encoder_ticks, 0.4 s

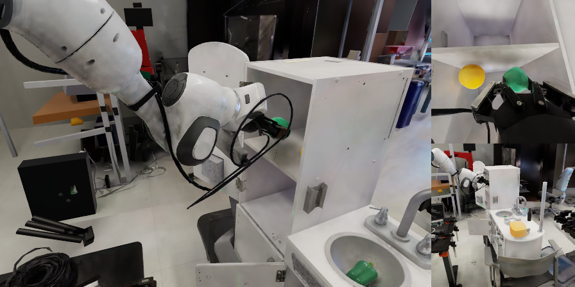R joints 16 26 4 -118 1 206 6, 743 264 477, 84 31 -44, -29 95 12, 54. Camera 404 -304 733, 24 87 -43, 96 -27 0
2235,2349,2089,710,2058,4397,2114,54

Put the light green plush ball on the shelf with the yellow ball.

2212,2450,2113,844,2040,4383,2132,14
